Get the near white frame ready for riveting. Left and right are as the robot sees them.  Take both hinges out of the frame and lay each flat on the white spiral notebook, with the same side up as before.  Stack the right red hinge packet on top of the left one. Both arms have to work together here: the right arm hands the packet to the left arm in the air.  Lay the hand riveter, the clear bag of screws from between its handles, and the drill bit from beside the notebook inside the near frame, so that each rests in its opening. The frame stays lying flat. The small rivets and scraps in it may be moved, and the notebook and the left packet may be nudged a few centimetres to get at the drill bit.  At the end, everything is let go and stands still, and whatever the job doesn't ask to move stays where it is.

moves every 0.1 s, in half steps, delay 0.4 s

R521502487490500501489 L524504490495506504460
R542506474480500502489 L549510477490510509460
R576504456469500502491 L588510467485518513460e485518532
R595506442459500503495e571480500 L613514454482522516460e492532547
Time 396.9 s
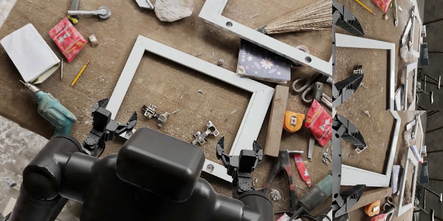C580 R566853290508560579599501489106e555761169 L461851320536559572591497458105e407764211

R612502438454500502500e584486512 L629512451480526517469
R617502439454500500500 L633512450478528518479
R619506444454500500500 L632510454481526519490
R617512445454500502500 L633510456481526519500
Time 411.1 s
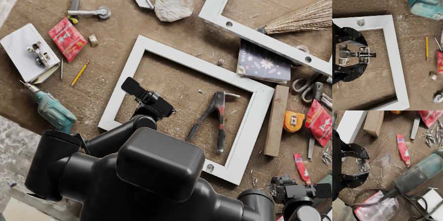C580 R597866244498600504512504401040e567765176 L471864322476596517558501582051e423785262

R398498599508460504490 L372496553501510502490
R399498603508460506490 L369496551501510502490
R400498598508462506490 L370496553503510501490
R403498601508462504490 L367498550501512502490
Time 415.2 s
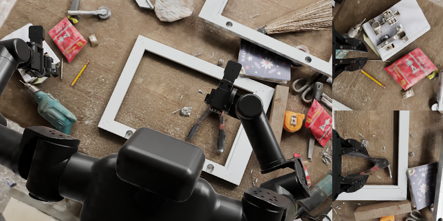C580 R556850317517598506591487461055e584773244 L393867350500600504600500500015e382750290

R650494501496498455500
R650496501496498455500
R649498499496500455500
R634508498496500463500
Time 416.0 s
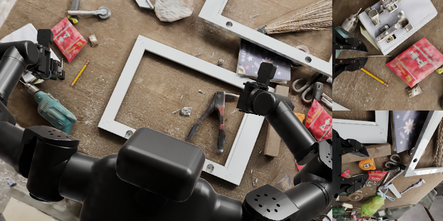C580 R616850316572570501566433465055e598759253 L393871350499600503600501499015e386753291

R552540500
R527520504
R511502501
R502496506
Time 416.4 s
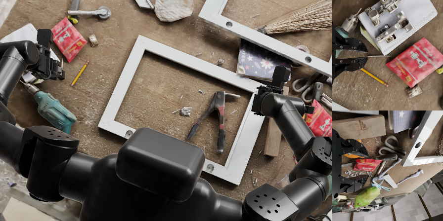C580 R634857315580560500557425467055e595760257 L393871350499600503600501499015e386753291

R500498506
R500498506
R500498506
R499498504
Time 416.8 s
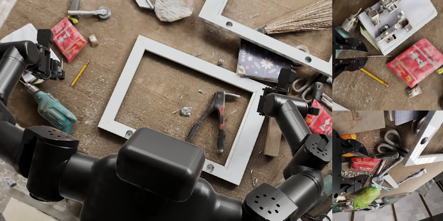C580 R638860315580560499556424467055e592761259 L393871350499600503600501499015e386753291

hold
hold
hold
hold
hold
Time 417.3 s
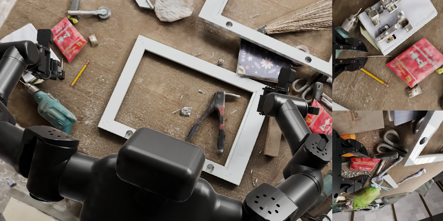C580 R638860316580560500556424466055e592761259 L393871350499600503600501499015e386753292

L502506499498498501505
L504512499496496499505
L506514498496496499500
L504510501
L504512501498496501500
L504514499
L504512499497498499500
L500512500
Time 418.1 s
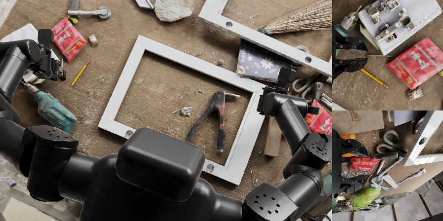C580 R638860316580560500556424466055e592761259 L393874350499600501600501502019e389755293

L501512502
L500510500
L502512499
L500514500
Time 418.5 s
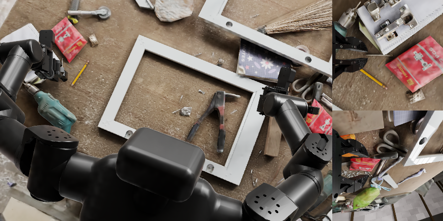C580 R638860316580560500556424466055e592761259 L394876350500600500600500503019e391756295

L502512499
L501506502
hold
L501502502
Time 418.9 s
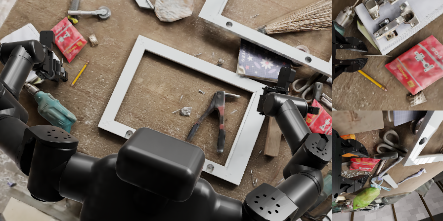C580 R638860316580560500556424466055e592761259 L394879349500600500600500503019e393757296

L500504500
L500500500
hold
hold
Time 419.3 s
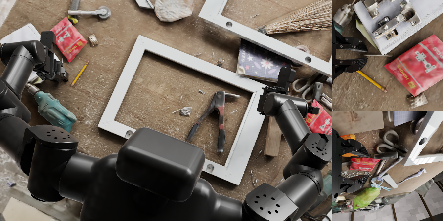C580 R638860316580560500556424466055e592761259 L393879350500600500600500503019e394758296

hold
L500500500500500500481
L500500500500500500481
L500500500500500500488
hold
